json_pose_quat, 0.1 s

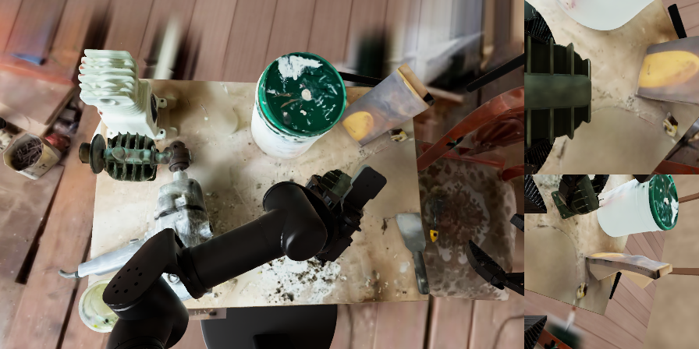R 292 -309 255, 71 34 -61, 43 -90 0, 105. L 382 -72 70, 43 -31 -85, -57 -82 0, 88. Camera 288 199 859, 17 -12 -98, -1 -99 12
{"right": {"position": [0.292, -0.309, 0.255], "rotation": [0.095, -0.876, -0.198, -0.429], "gripper": 0.105}, "left": {"position": [0.382, -0.072, 0.070], "rotation": [0.084, 0.917, -0.289, 0.262], "gripper": 0.088}}

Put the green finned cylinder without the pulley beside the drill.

{"left": {"position": [0.383, -0.073, 0.075], "rotation": [0.084, 0.917, -0.288, 0.263], "gripper": 0.048}}
